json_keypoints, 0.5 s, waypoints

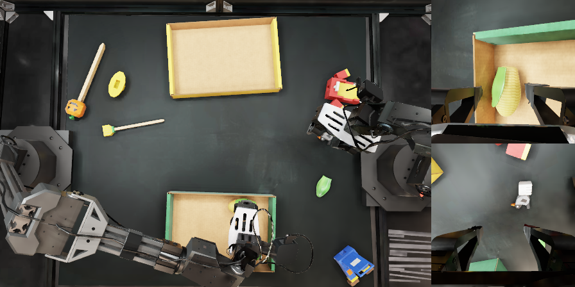R 75 -255 78, -4 21 -98, -46 -87 -17, 63. L -111 -74 62, 37 -25 -90, -92 3 -39, 49. Camera 1 3 847, 7 0 -100, 1 -100 0
{"right": {"points": [80.1, -280.9, 195.2, 94.0, -219.0, 85.1, 55.6, -291.8, 71.0]}, "left": {"points": [-155.3, -43.5, 169.0, -142.8, -72.5, 48.2, -79.5, -74.6, 74.8]}}

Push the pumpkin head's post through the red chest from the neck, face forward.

{"right": {"points": [111.3, -295.3, 193.0, 138.2, -241.3, 81.1, 80.4, -301.4, 69.8]}, "left": {"points": [-161.1, -43.5, 203.5, -149.4, -59.1, 78.4, -83.3, -87.9, 114.1]}}
